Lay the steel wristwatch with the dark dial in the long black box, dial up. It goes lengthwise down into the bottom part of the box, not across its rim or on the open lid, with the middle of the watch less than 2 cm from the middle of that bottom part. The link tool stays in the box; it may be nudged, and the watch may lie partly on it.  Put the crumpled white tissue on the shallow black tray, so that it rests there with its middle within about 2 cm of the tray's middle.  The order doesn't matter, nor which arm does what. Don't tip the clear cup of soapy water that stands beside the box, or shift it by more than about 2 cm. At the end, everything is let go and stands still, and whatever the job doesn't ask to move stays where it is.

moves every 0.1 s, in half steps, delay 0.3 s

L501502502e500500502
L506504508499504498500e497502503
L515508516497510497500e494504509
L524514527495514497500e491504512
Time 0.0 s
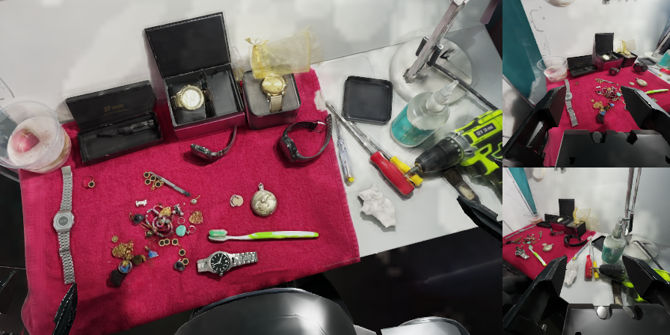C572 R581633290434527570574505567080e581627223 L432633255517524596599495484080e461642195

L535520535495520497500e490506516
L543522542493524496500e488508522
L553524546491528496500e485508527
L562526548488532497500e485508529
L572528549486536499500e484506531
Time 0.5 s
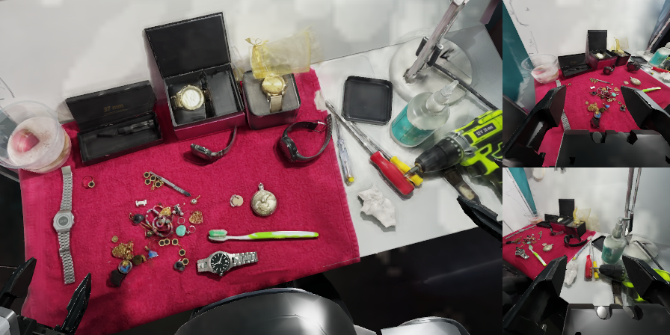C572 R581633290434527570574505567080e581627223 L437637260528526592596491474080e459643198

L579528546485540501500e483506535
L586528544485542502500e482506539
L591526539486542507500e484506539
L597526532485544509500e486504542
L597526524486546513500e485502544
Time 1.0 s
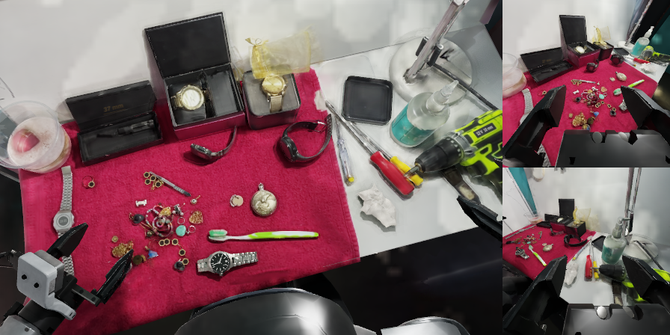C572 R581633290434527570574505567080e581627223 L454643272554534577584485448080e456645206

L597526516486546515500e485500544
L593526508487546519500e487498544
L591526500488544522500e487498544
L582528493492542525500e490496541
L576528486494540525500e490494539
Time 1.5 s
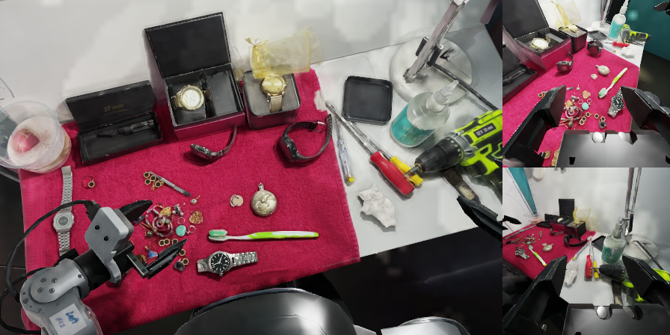C572 R581633290434527570574505567080e581627223 L473648276571546554566485426080e453645214

L568526482495540528500e490494541
L561526480495538528500e490492541
L551526477497536528500e490490539
L541526475499532529500e492490533
L533524475500530527500e494490532
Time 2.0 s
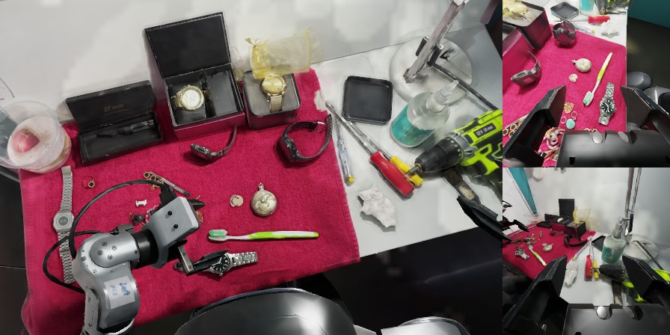C572 R581633290434527570574505567080e581627223 L489654274573563528543491410080e450644223

L526520478502526525500e495490528
L522518479503524521500e496492526
L515516481503520519500e495492521
L512512484504516517500e495492519
L507508489505514514500e498492518
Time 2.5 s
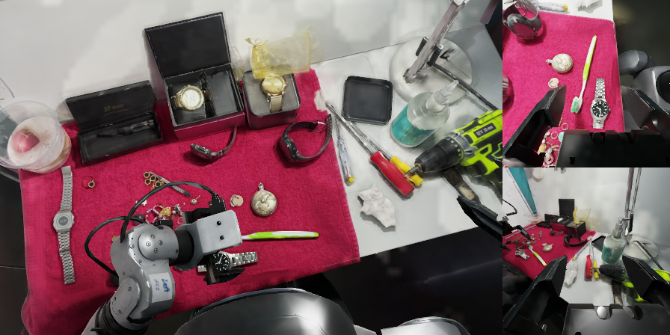C572 R581633290434527570574505567080e581627223 L496660268563576511523495403080e448642229

L505504495506510510500e499494512
L502500500505506505500e500496508
L503496505505504503500e500498508
L501494506506502501500
L500492508506500501500
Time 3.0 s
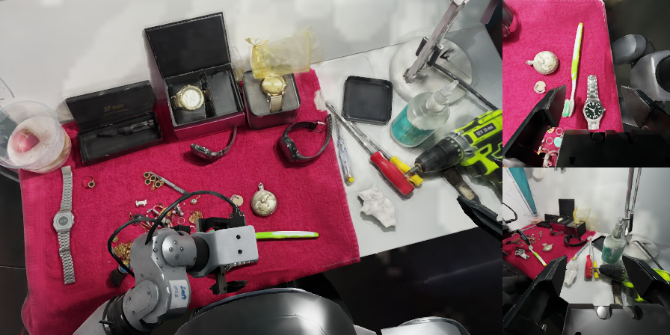C572 R581633290434527570574505567080e581627223 L497663264557582505514496401080e448641231

L500492508506500499500
L500492508
L501494506
L501496504
L501498504
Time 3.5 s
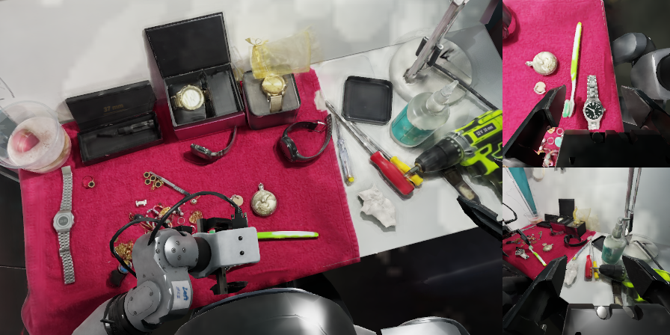C572 R581633290434527570574505567080e581627223 L497663264556582505513497401080e448641232

hold
hold
hold
hold
L498510500497498514460
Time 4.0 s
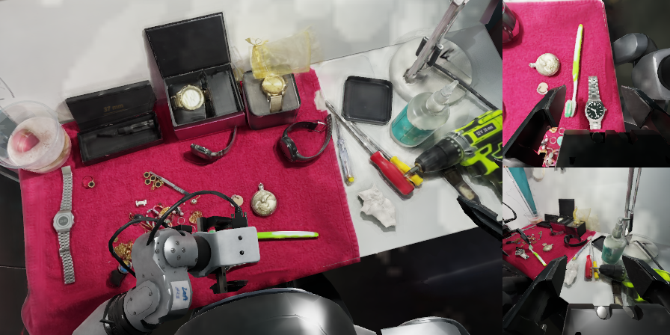C572 R581633290434527570574505567080e581627223 L497663265557582506513498401080e448641233

L497520497495496528460
L496530493492492531470
L495536488491492529488
L495536488493494521500e512494526
L494534492496494517500
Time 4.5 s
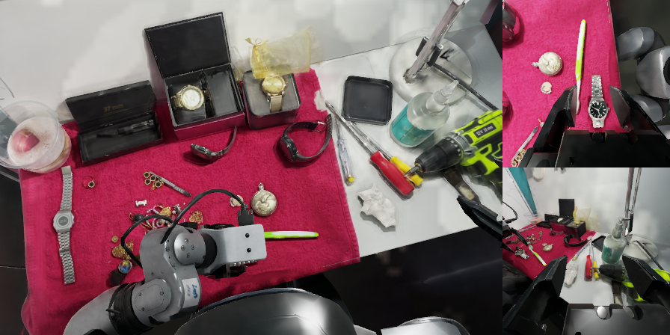C572 R581633290434527570574505567080e581627223 L497664266546588507514501401039e448639238

L495530497497494512500
L496526501498496510500
L496518499499498506473
L498510500499498504473
L500504500500500500486
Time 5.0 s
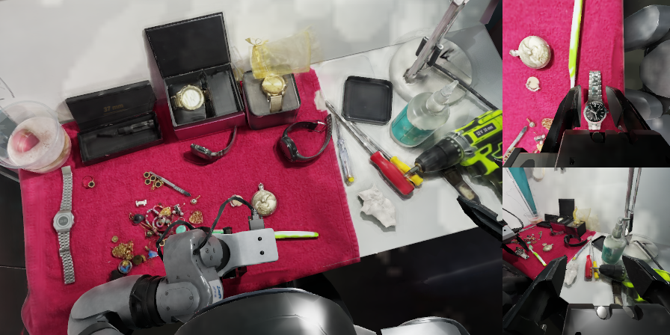C572 R581633290434527570574505567080e581627223 L497671264535593505517499401035e450638243

L498502501500498500491
L498502500500500500491
L498502500500500502491
L500488500501498496490
L500474500502498490490
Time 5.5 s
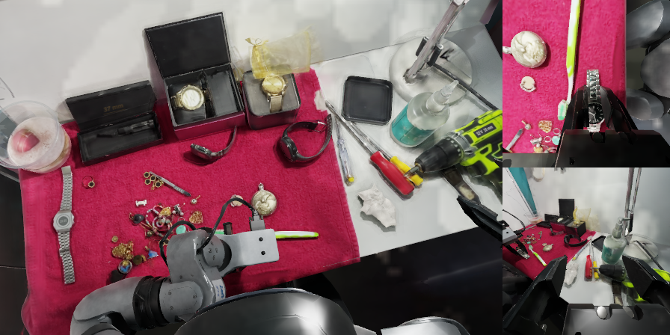C572 R581633290434527570574505567080e581627223 L497671264535594505517499401018e450638242

L492448508505500487490
L486430515507502487490
L473420524510502492490
L468418529511500497490
L466424531512500501490
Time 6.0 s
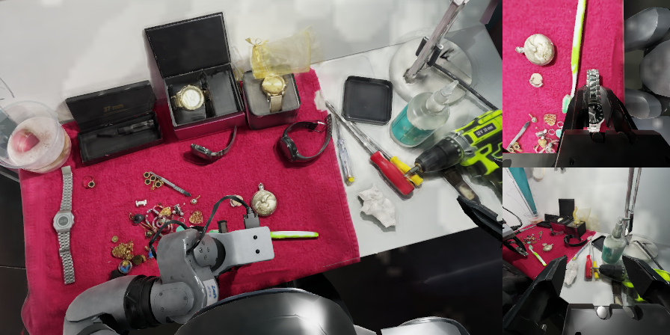C572 R581633290434527570574505567080e581627223 L494663267540591508517502402018e446633244

L469430527510500502490
L482458514
L495480505
L502494500
L501496502
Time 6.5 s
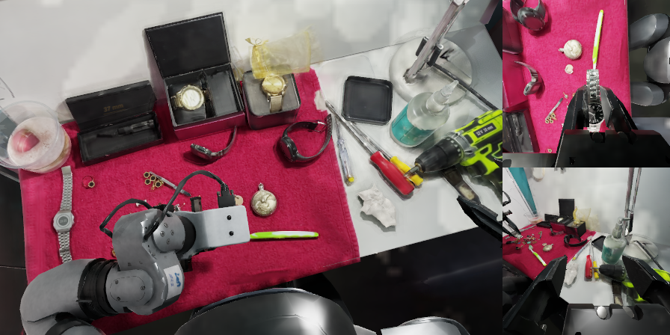C572 R581633290434527570574505567080e581627223 L487650273539591515517509402018e440624247

L501496502
L500494502
L500496502
hold
hold
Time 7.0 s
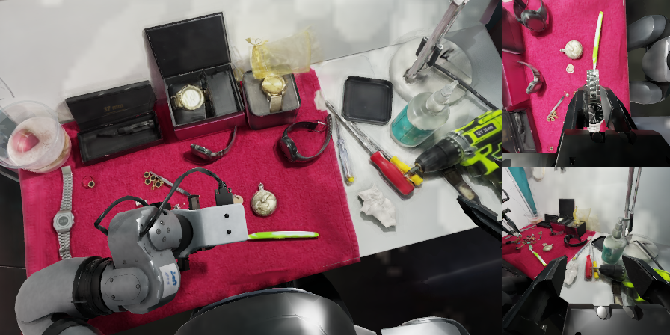C572 R581633290434527570574505567080e581627223 L487650272540591514516508402018e440623248

hold
L499498504e500500500
L496496516504498501490e502500500
L494494533510496502490e501502502
L489492553516494504490e503504503
L482488572519492505490e505504505
L473482586523490508490e507502506
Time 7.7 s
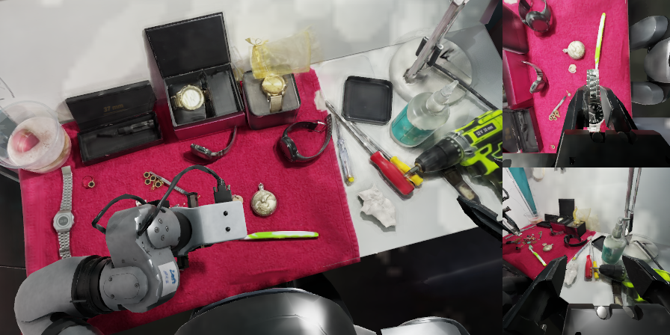C572 R581633290434527570574505567080e581627223 L487649275539591517517510402018e440622248

L464480594525490508490e506502508
L454476602526488511490e508502508
L444476602526488513490e508502508
L434478601523486514490e510502511
L425480597521486515490e510502511
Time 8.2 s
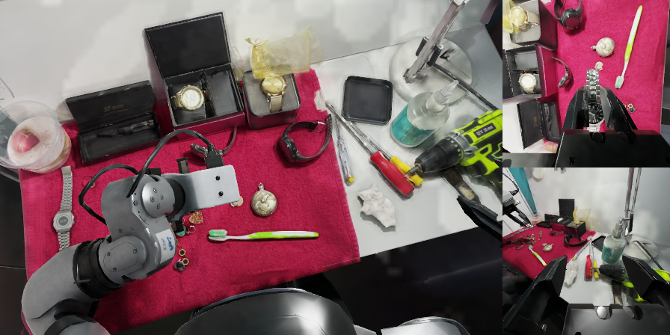C572 R581633290434527570574505567080e581627223 L481646292533589532523526406018e442623249

L421484588519488515490e512502511
L417492578515488514490e510500511
L418500566509490513490e512500511
L421512555503494511490e512500511
L426518542501498511490e512500511
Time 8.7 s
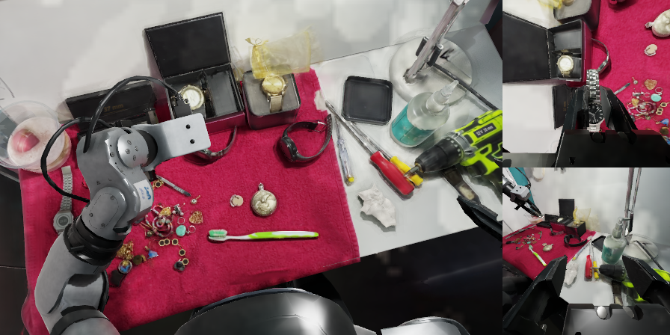C572 R581633290434527570574505567080e581627223 L464645313519586547529541413018e444624252

L435526531498500508490e510498511
L447532522495502505490e510498511
L460538513493506502490e510498511
L470538505494508501490e508500508
L479536501494510499490e506498508
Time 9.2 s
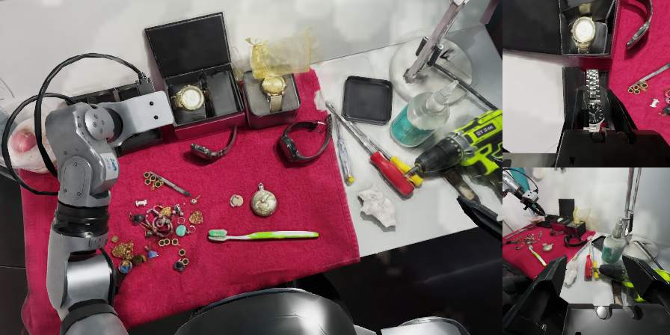C572 R581633290434527570574505567080e581627223 L451651319514588545529539413018e446625253

L488532499495510497490e506498508
L496526499495510497490e506496508
L502516500499508498490e505496505
L503504503500506498490e503496505
L505496505e501496502
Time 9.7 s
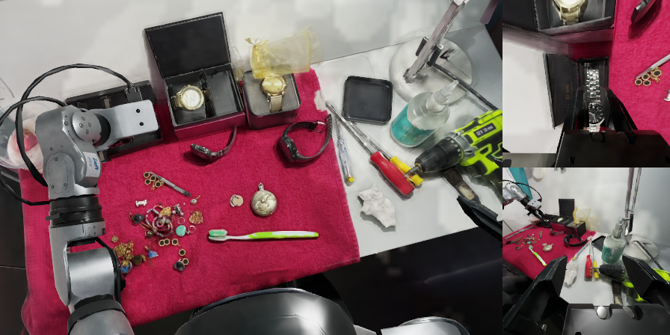C572 R581633290434527570574505567080e581627223 L446662318519591536525531408018e448625254

L505494505
L504490507
L502490507
L502490507
L503492505
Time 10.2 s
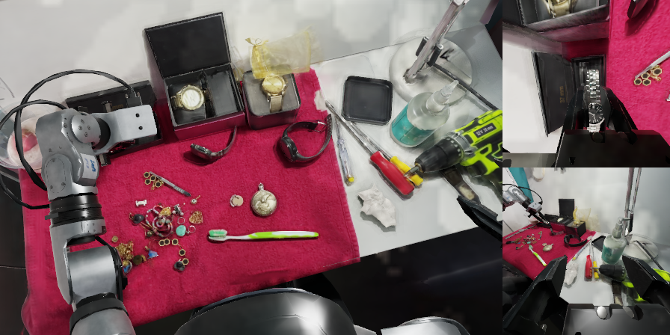C572 R581633290434527570574505567080e581627223 L446663318520591536525531408018e449625255

L503494505
L503496503
L501496502
hold
hold
hold
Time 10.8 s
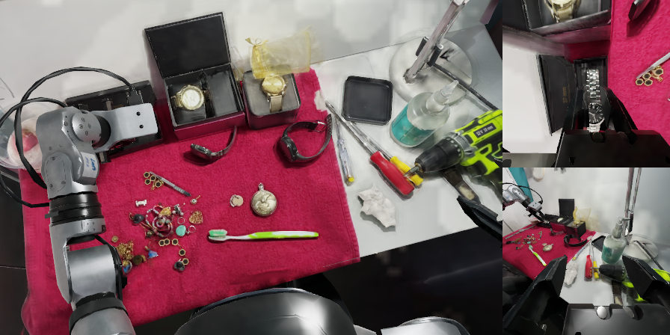C572 R581633290434527570574505567080e581627223 L446662318520591536523532408018e448624255

L493502502
L488506505
L484510504
L487514501
L492516500
L498516500
L499516498
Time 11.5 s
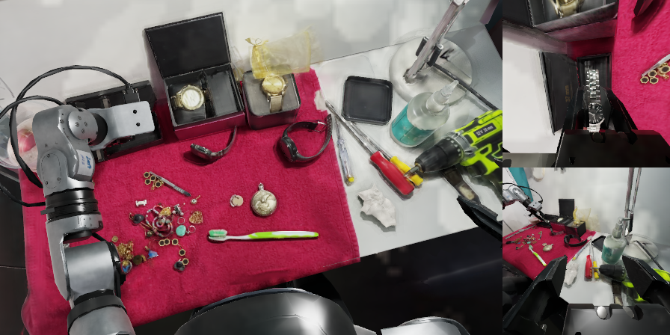C572 R581633290434527570574505567080e581627223 L444662319520591537523532408018e448623256

L500514498
L502516499
L503518497
L503518497
L500516498
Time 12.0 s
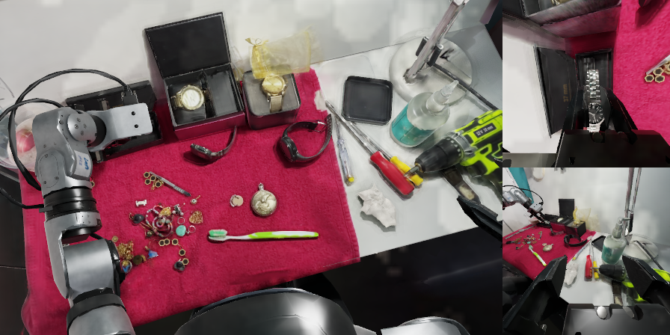C572 R581633290434527570574505567080e581627223 L444665320520591537524533408018e448622257

L501520496
L501518496
L502516499
L500514498
L500512498
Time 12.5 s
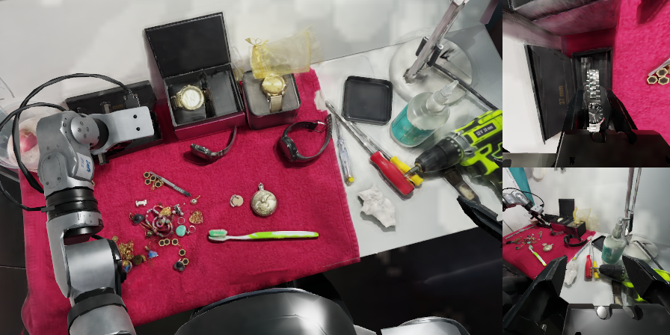C572 R581633290434527570574505567080e581627223 L444667319520591537524532408018e449622257

L501510496
L501510496
L501508496
L501510496
L501508496
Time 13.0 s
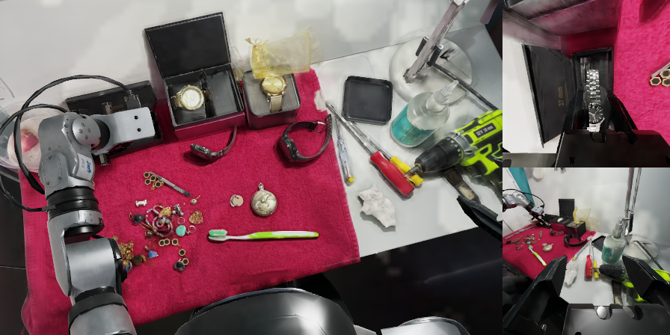C572 R581633290434527570574505567080e581627223 L444668320520590538524533409018e449622257

L499508496
L499506496
L499506496
L501504496
L501504496
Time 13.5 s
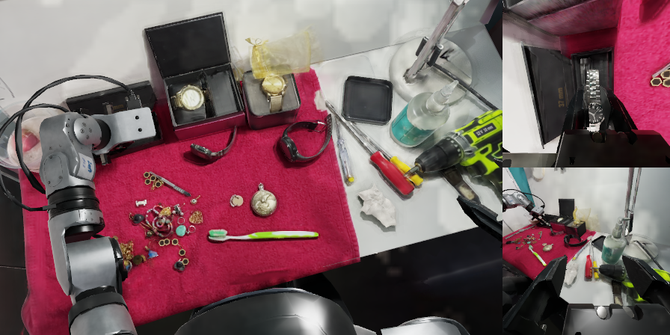C572 R581633290434527570574505567080e581627223 L444668320520590538523533408018e449622257

L501504496
L501504496
L500504498
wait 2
L499502498500498500514
L499500498500498500508
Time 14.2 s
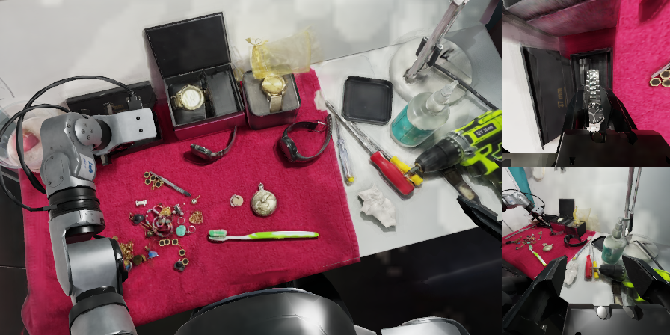C572 R581633290434527570574505567080e581627223 L444669320520591537523533408018e449622257

L500494502
L501488504
L498474500
L495458495
L495432486504500499508
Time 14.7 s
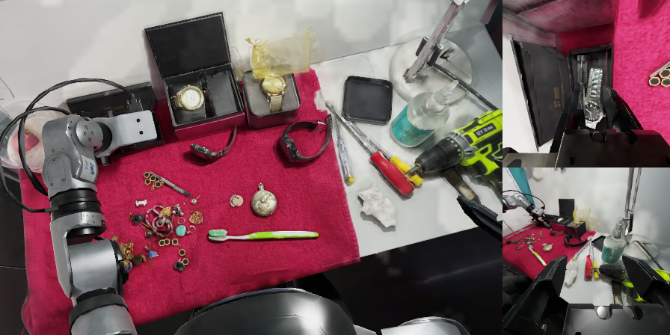C572 R581633290434527570574505567080e581627223 L444670319519591536524532408026e449623256

L498412481505500497508
L503400480507500498518
L508402477507500498514
L507414479507500498516
L507424481505500497510e464470481
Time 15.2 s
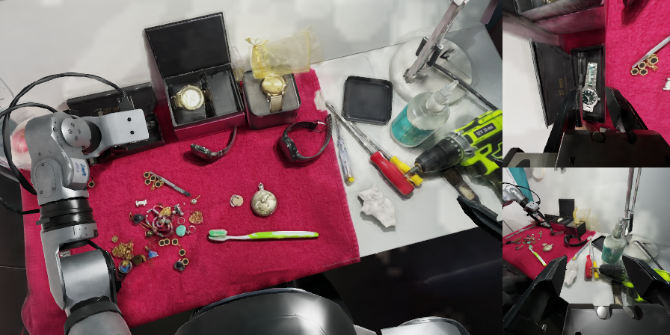C572 R581633290434527570574505567080e581627223 L443658314519592534523530407039e445624253

L507452489503500497505
L511476497
L512492501
L503490503
L501490502
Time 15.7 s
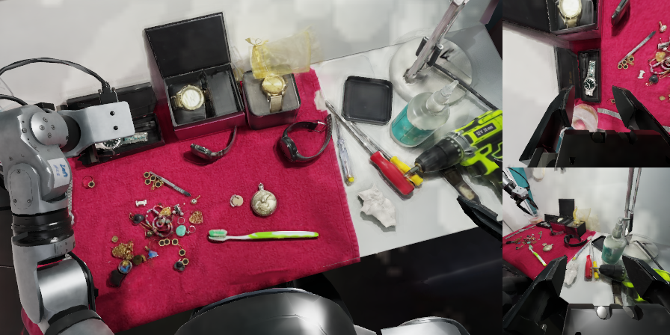C572 R581633290434527570574505567080e581627223 L443646310519592535523531408054e441621250

L500492502
L500492502
L498494501
L498496501
hold
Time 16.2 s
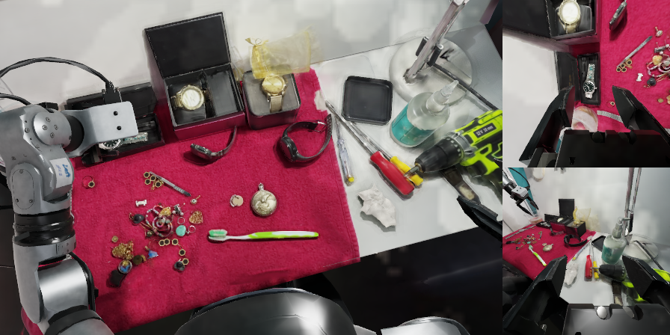C572 R581633290434527570574505567080e581627223 L444645311520591536523531408054e441621250

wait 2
R494506499495500495500
R488514499488500489500
R478526497480498481500
R474532498475498475500e514466479
R470534497472498471500e517460480
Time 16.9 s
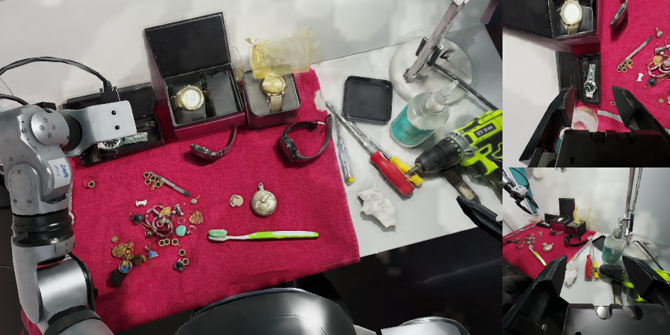C572 R580634289435532569574505567080e581625222 L444645311520591537524532408054e440621250

R464534497472498472500
R464536497474498473500
R466538496472498472500
R470540495470500470500
R473540493469502468500
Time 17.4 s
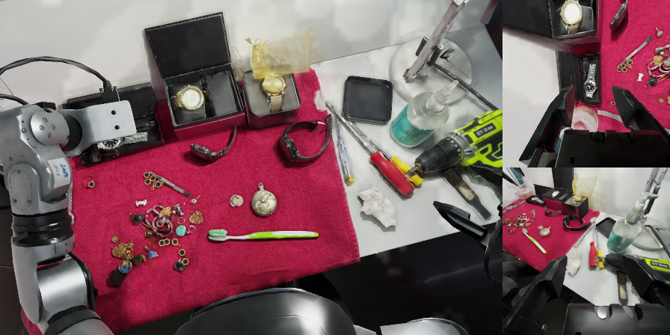C572 R573641289443556560573503568080e584619220 L444645311520591537524532408054e440621250

R475542492469502468500
R475542492468502470500
R473540491468502470500
R474540489468502470500
R477542486468502472500
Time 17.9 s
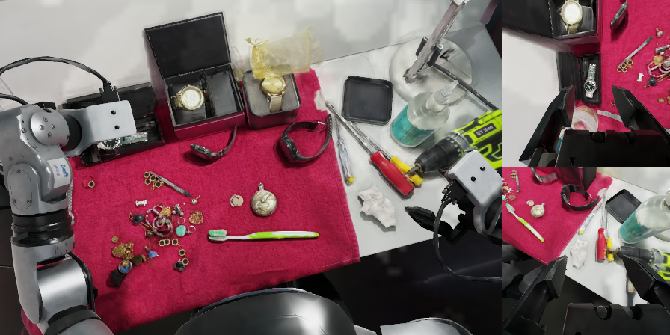C572 R566648289458579544573500569080e587614227 L444645311520591537524532408054e440621250

R482540483469504474500
R490534483476504480500
R494530484478504482495e495490544
R497524489482502483500e499474539
R490518489482502487500
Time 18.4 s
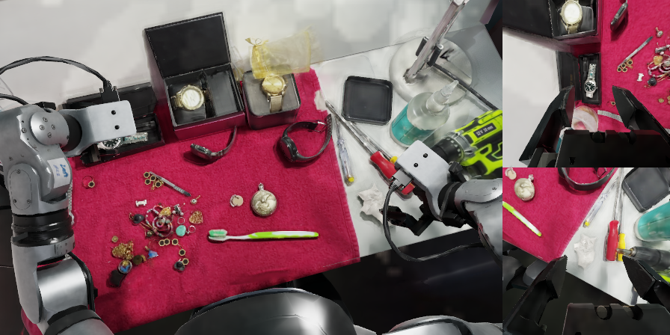C572 R559654288474593527572499570080e588613241 L444645311520591537524532408054e440621250

R490516489485502492500
R492516492487502493500
R493516494488502491500
R493514496488502491500
R497510495491502494500
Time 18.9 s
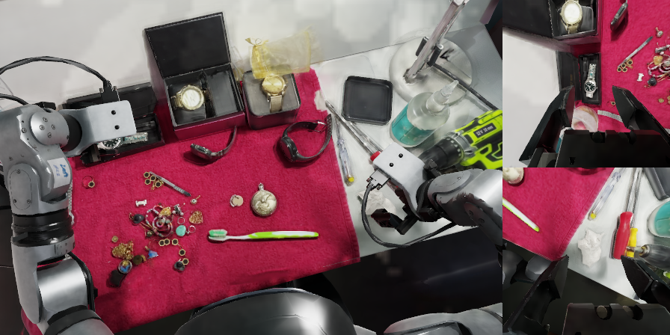C572 R557658287484597518572499570076e587610250 L444645311520591537524532408054e440621250

R501506496495502497500
hold
R503498505
R502498507
R502496507
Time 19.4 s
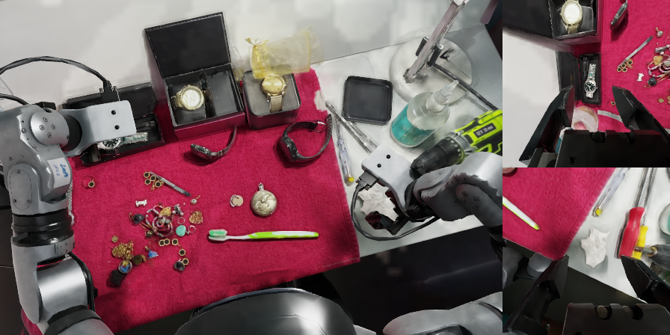C572 R556660285488598512572500570076e586609253 L444645311520591537524532408054e440621250

R502498507
hold
hold
hold
R500520502500500500494
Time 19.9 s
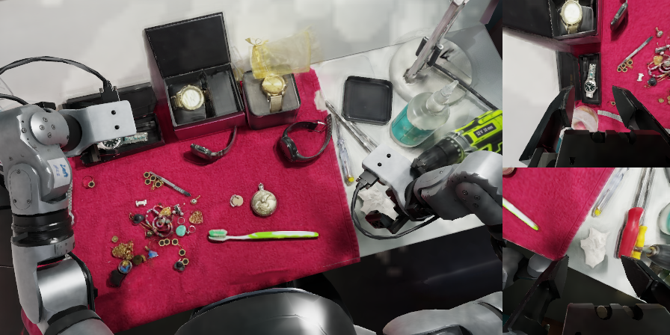C572 R556660286488598513572500569076e585609254 L444645311520591537524532408054e440621250

R501542504500500498494
R499554504502500499493
R502558500e501504494
R500546500e502494499
R499538498
R496522499500500502494
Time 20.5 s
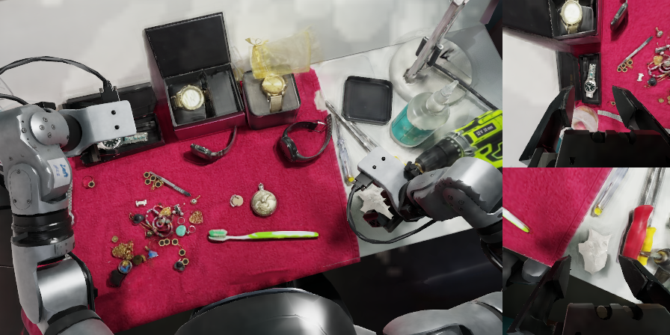C572 R556667287489598513572499569067e585611253 L444645311520591537524532408054e440621250

R498508501500498502494
R496504499500498502488
R498502501501500502488
R498500501502500500488
R498500500500500500488
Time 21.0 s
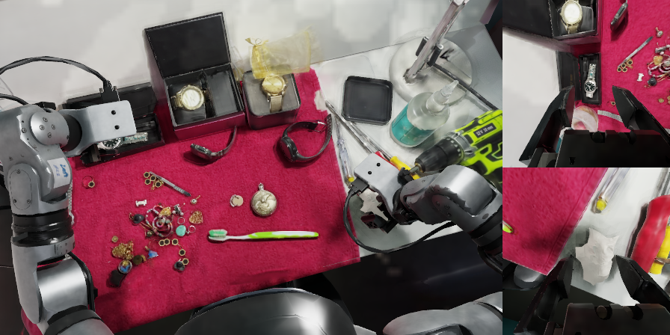C572 R557672286488598513572499569055e585611253 L444645311520591537524532408054e440621250

R499500498500500500488
R496500499500500502488
R498500500500500502488
R498500500500500500488
R498500500500500500488
